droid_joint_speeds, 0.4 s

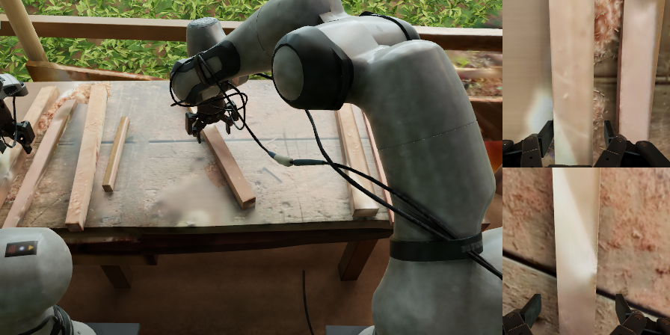R joints 24 51 9 -82 -9 131 10, 606 65 25, -3 -1 -100, 43 -90 0, 89. L joints 14 37 16 -109 -16 143 38, 538 611 29, -2 -1 -100, 3 -100 1, 64. Camera -180 -37 797, 66 -1 -75, 1 -100 2

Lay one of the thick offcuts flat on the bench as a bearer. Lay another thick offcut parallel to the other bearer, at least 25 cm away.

[0.01, 0.01, -0.01, 0.01, -0.01, 0.00, 0.01, 0.45, 0.00, 0.01, 0.00, 0.01, 0.01, -0.01, -0.01, 0.73]
